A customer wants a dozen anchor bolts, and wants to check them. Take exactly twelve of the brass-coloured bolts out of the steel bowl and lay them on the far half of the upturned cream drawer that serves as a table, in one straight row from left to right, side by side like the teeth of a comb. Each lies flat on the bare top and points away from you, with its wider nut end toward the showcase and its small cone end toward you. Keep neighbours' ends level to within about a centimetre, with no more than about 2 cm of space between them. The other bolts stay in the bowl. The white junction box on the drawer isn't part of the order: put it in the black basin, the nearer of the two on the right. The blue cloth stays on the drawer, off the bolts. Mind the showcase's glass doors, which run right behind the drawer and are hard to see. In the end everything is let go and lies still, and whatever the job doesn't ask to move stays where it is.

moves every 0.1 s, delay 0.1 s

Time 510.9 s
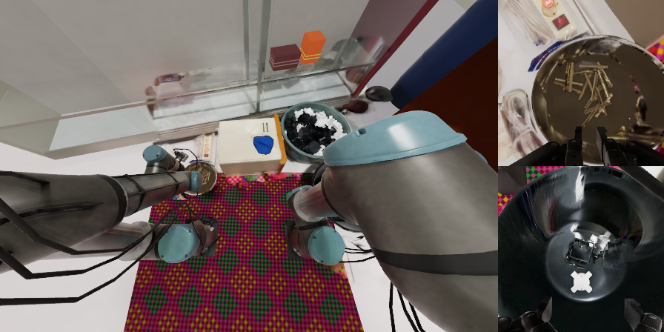C567 R650667288500600499510501599087 L411702314501600500584499446022

L506533502501541497500
L507535501501544497500
L507536500501545497500
L507536498501546497500
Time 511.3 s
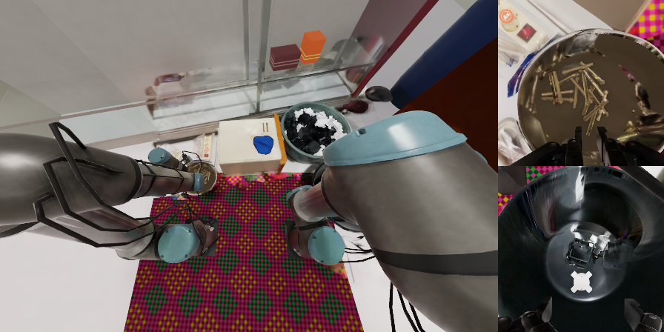C567 R650667288500600499510501599087 L412710315503600499562498421022

L506535497502545497500
L506534496502543498500
L506531495502540498500
L505528494502536498500
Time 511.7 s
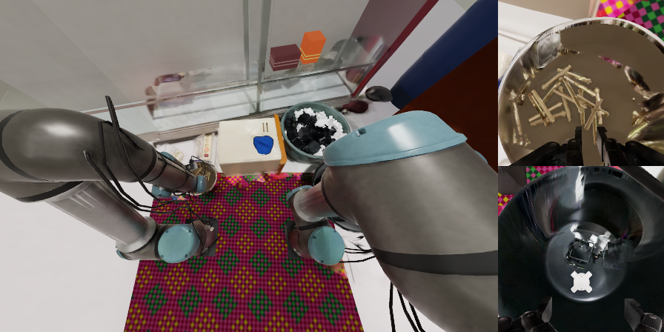C567 R650667288500600499510501599087 L414718314505600499529498404022

L505524494502532498500
L504520495501526498500
L503514496501519499500
L502509497500512499500
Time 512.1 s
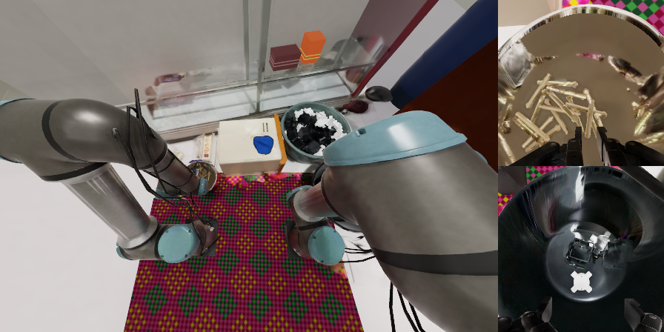C567 R650667288500600499510501599087 L415725313506600499499499400022

L501505498500507500500
L501503499500503500500
hold
hold
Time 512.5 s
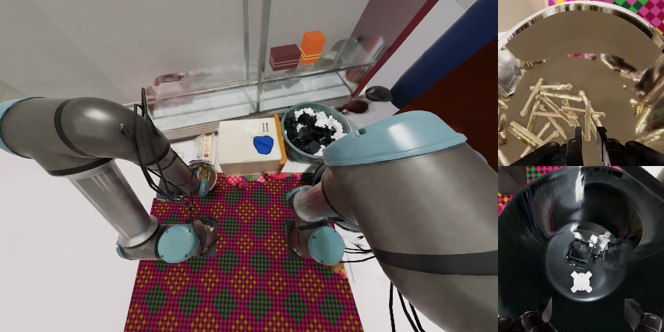C567 R650667288500600499510501599087 L415726313506600499494500400022

hold
hold
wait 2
L500502500500500498492
L500504500500500496492
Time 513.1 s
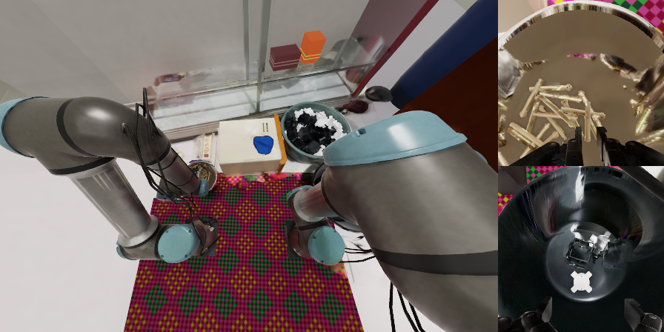C567 R650667288500600499510501599087 L415726313506600499493500400022

L500507500500500496492
L500510501500500496490
L500511501500500498495
L500511501
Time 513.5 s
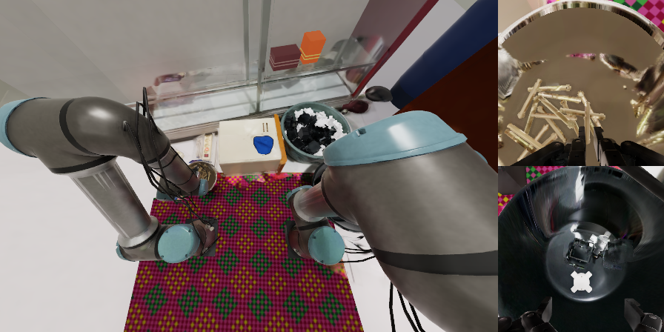C567 R650667288500600499510501599087 L415728312509600499493500400014

L500510501
L500509501
L500507501
L500506501
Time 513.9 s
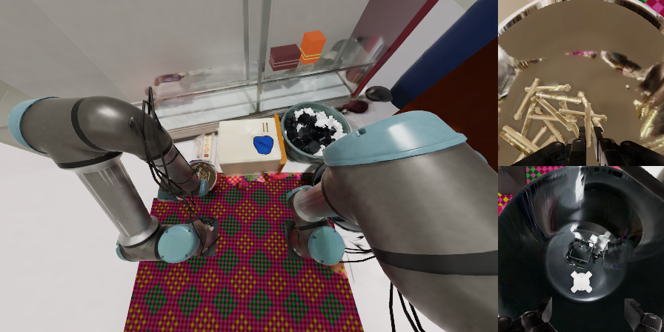C567 R650667288500600499510501599087 L415731312510600499493499400013

L501506501
L501505501
L501505501
L501505501
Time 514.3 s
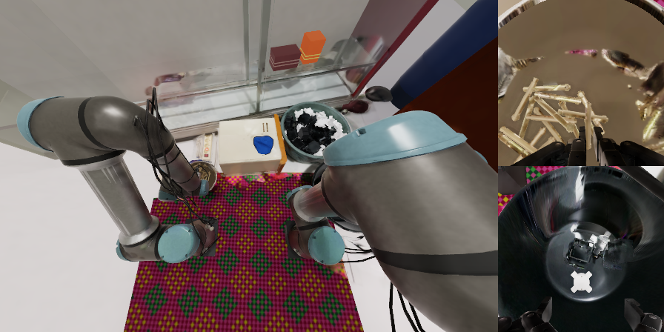C567 R650667288500600499510501599087 L415732312510600499493500400013

L501505501
L501505501
L500503501
L500502502
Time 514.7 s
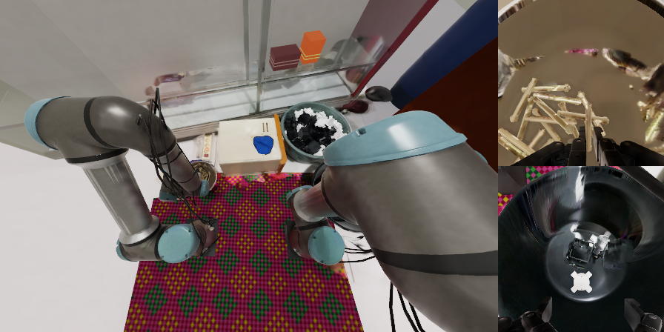C567 R650667288500600499510501599087 L416733312510600499493500400013

L500501502500500499486
L500501502500500499486
L500500501500500499486
hold
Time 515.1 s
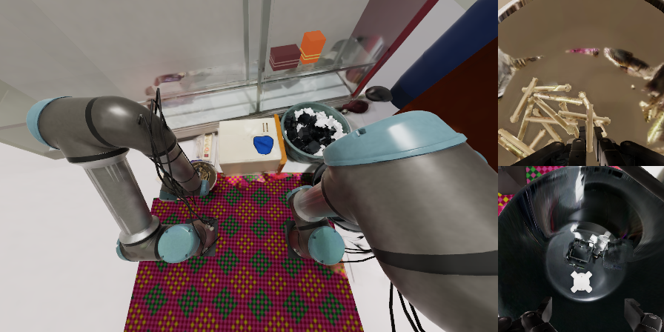C567 R650667288500600499510501599087 L416733313510600499493500400010

L500500500500500500493
L500500500500500500493
L500495500500500500493
L499490500
L498476500
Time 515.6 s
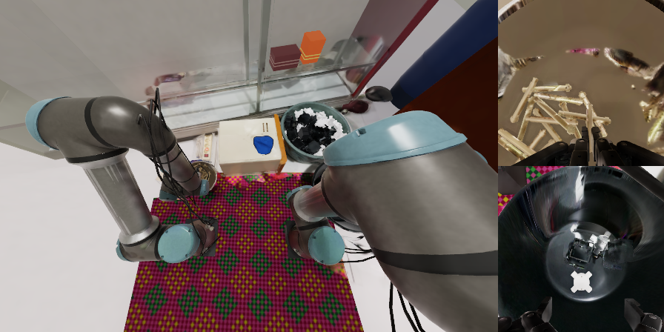C567 R650667288500600499510501599087 L416733313510599499493500400007

L498464500
L499447501502507502493
L501434502504515504493
L510428509505523506493
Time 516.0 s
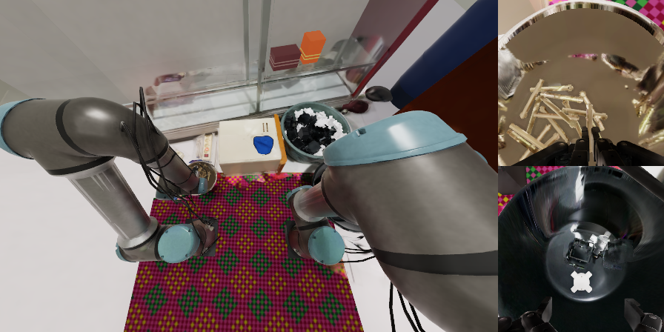C567 R650667288500600499510501599087 L415725313510599499492500400007

L519426515506528507493
L529428522507531508493
L536430527507532508493
L541432531507533508493
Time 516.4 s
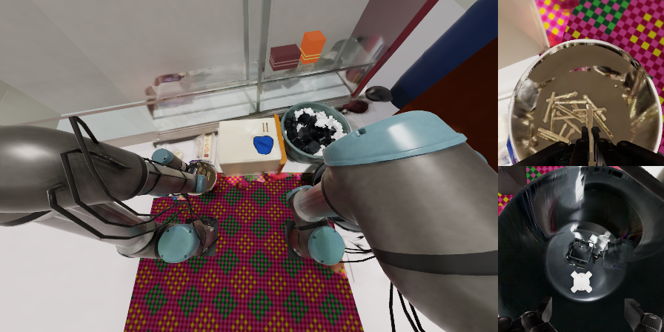C567 R650667288500600499510501599087 L419708317505600502471503404007

L544433534507533508493
L545434535507533508493
L546434536508533508493
L546434536508533508493
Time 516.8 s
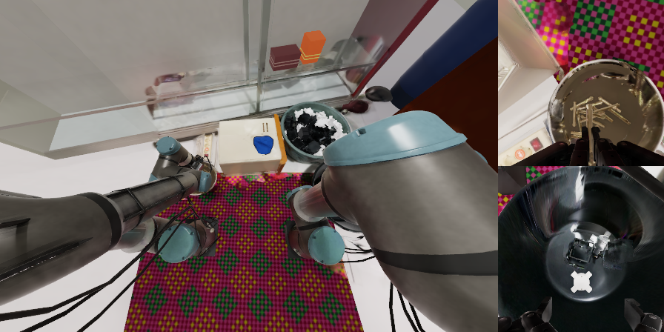C567 R650667288500600499510501599087 L429692324500600507446506416007

L546434536508533508493
L541441532508533508493
L537448528507533508493
L528460522506529507493
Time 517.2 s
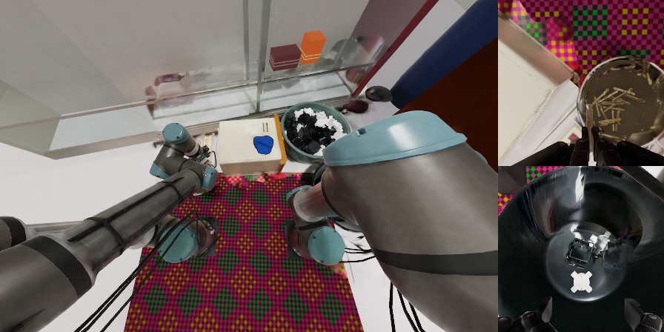C567 R650667288500600499510501599087 L440677333496599514425506435007

L521470516505525506493
L514480511504517504493
L508488507503511502493
L505493504502506501493
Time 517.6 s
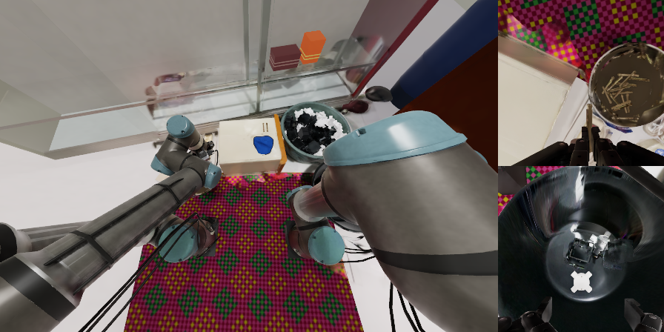C567 R650667288500600499510501599087 L445669337495598519412505452007

L502497502501503501493
L501498501
hold
hold
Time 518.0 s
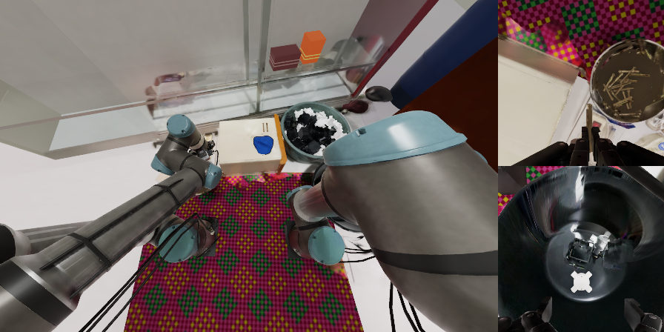C567 R650667288500600499510501599087 L446668338495598520410505456007

hold
L505499506
L518497522500503500493
L539495544501507500493
L564495570501512501493
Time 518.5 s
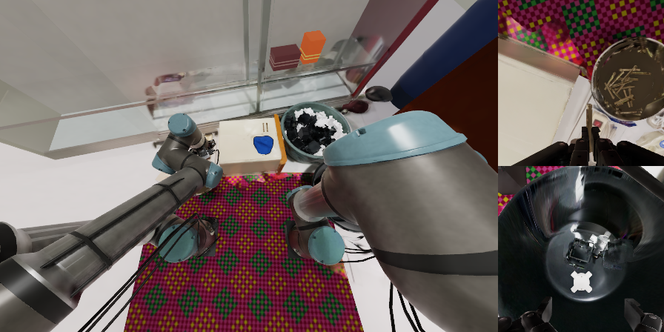C567 R650667288500600499510501599087 L448667340495598521410504457007

L591498593502517501493
L578500578501515501493
L595508587501517501493
L610519591502519501493
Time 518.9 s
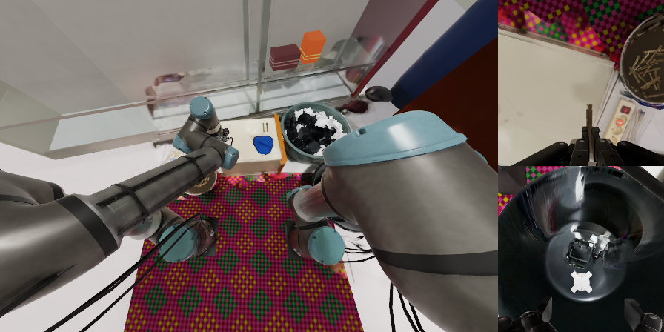C567 R650667288500600499510501599087 L465666358496597523406504467007

L590518573501515501493
L605528576502517501493
L611537573502518502493
L589532556501514501493
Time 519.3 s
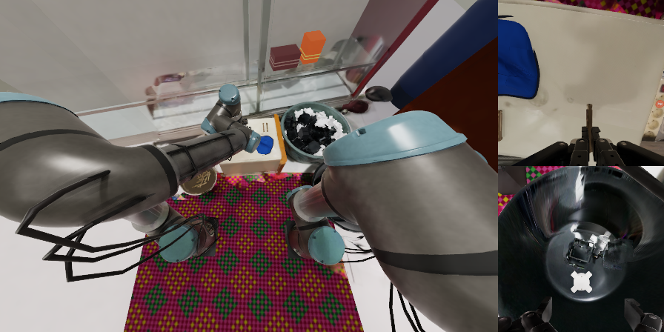C567 R650667288500600499510501599087 L489670377499597524402503481007

L591537552501514501493
L582537543501512501493
L568533534501510501493
L548525523501507501493
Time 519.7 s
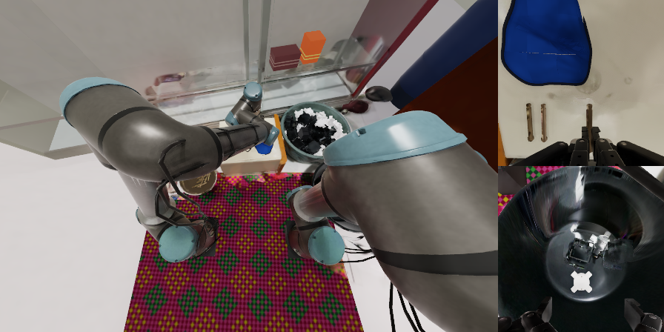C567 R650667288500600499510501599087 L511678391501597525400503493007

L529517514500505500493
L515510507
L507506503
L503503501
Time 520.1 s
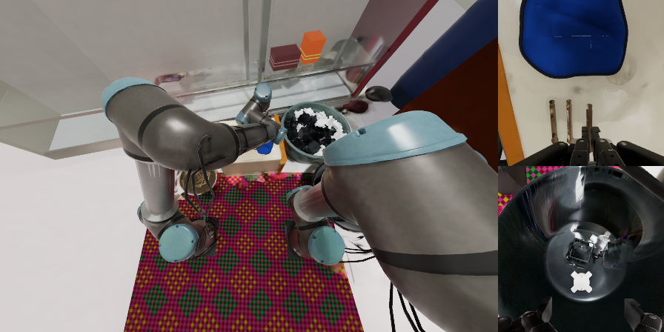C567 R650667288500600499510501599087 L520683395502597526400502498007

L502502500
hold
hold
hold
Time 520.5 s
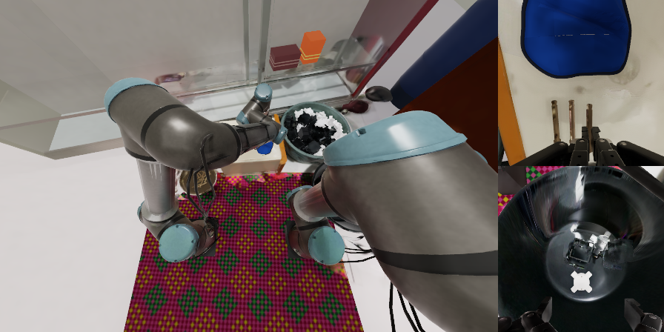C567 R650667288500600499510501599087 L521683395502597525400502499007

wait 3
L499502501
L499504501
L499505501
L499507501
L499506501
L499506500
L499505500
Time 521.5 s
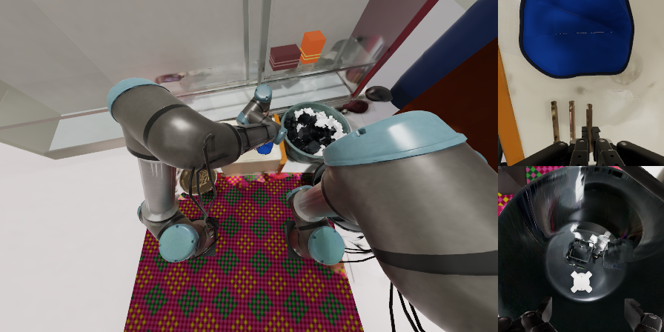C567 R650667288500600499510501599087 L521685395502597525400503499007

L499504500
L499503500500500501514
L499502500
hold
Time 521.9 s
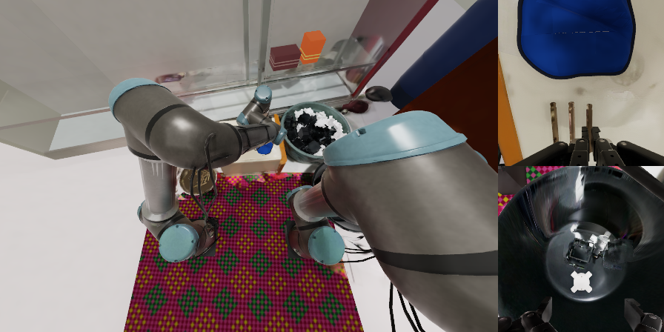C567 R650667288500600499510501599087 L521686395502597525400502499007

hold
L500497499
L500493498500500500489
L500482495495493499504
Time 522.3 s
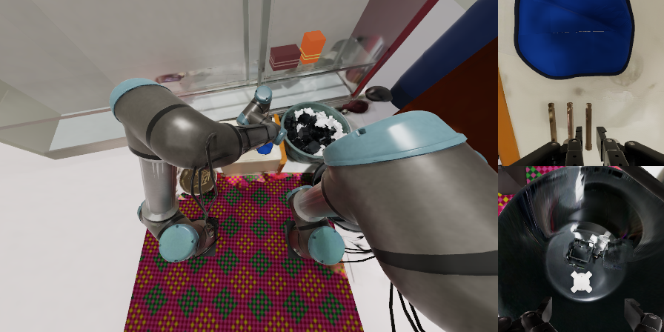C567 R650667288500600499510501599087 L521686395501597525400502499021

L499472493491486498500
L491456494486480498500
L482444495483476498506
L471436497481474498505
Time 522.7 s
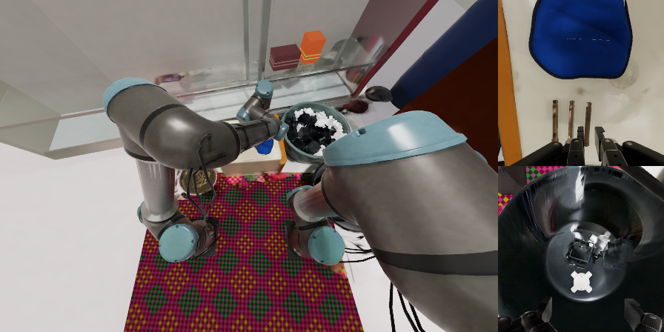C567 R650667288500600499510501599087 L520681394500598519401502490021

L462432498481473498500
L461437498485479498500
L462443499490485498500
L470455499494491499500
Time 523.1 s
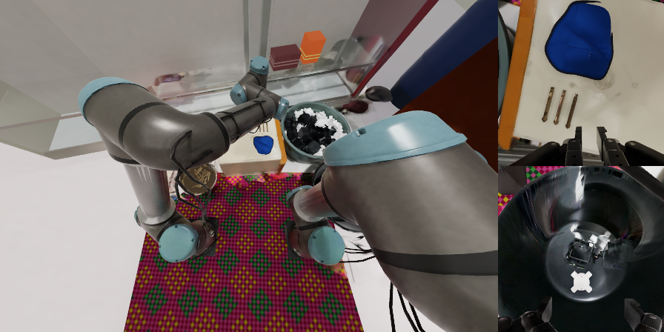C567 R650667288500600499510501599087 L512666393499600504405500469022

L477466500497495499500
L485477500
L492485500
L496491500
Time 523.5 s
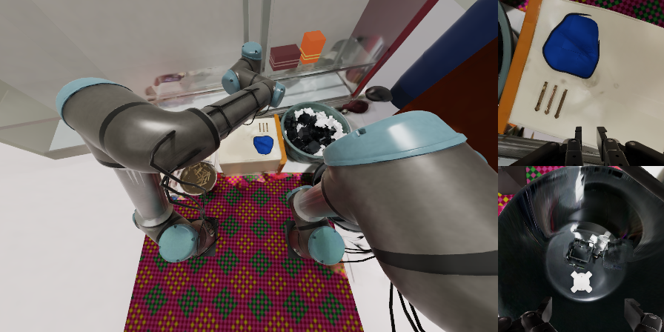C567 R650667288500600499510501599087 L505657393499600500407499464022

L498494500
L499496500
L500496501
L500497501
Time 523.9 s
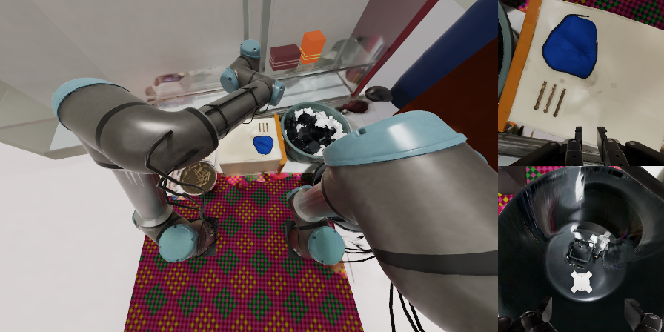C567 R650667288500600499510501599087 L505657393499600500407499464022

L500498501
hold
hold
hold
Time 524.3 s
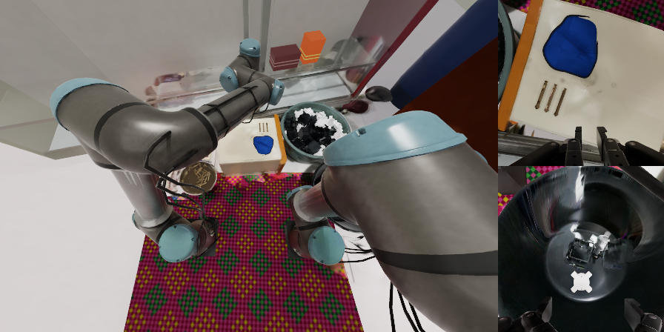C567 R650667288500600499510501599087 L505656393499600500407499463022

hold
L495503499500498500500
L478510497500492500500
L453520494500482500500
L422532487500471500500
L392544476500459500500
L408537478500465500500
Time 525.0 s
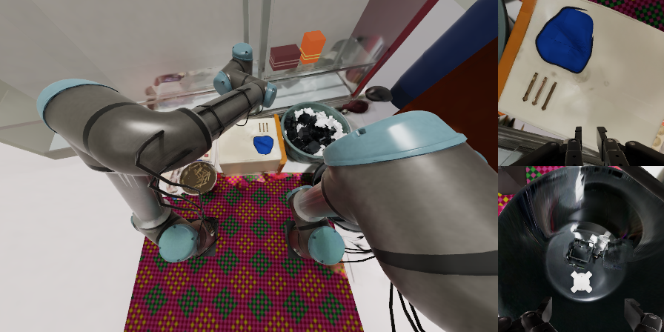C567 R650667288500600499510501599087 L495660392500600500412500452022

L391544465500458500500
L376550448500451500500
L399541454500460500500
L384548436500452500500
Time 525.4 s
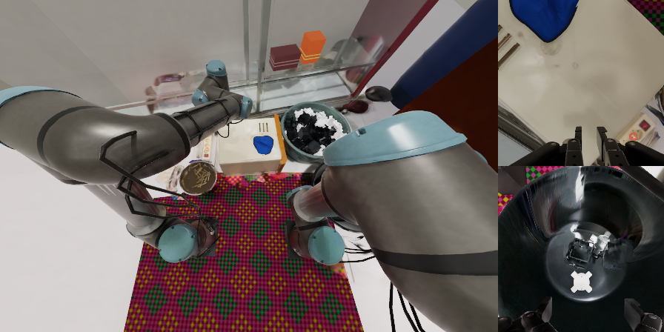C567 R650667288500600499510501599087 L469670385500600500434500425022

L415535449500464500500
L402541429500456500500
L394546409500449500500
L414537422500457500500
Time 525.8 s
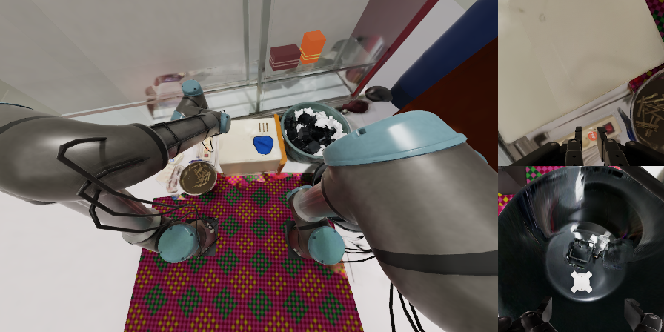C567 R650667288500600499510501599087 L445680371500600500464500407022

L410540405500452500500
L437529427500465500500
L434531413500461500500
L437531403499458500500
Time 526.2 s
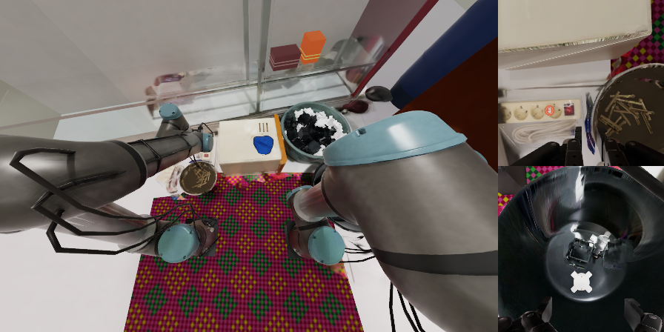C567 R650667288500600499510501599087 L423689351500600500501500400022

L440530397499457500500
L449527402499460500500
L463521421500469500500
L477514447500479500500
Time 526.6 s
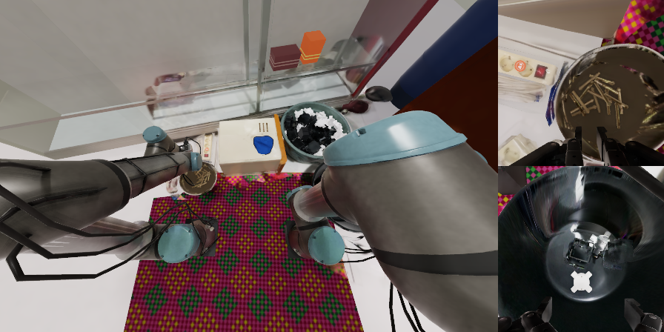C567 R650667288500600499510501599087 L409696329500600499534499406022

L487508468500488500500
L494504483500493500500
L497502491500497500500
L499501496
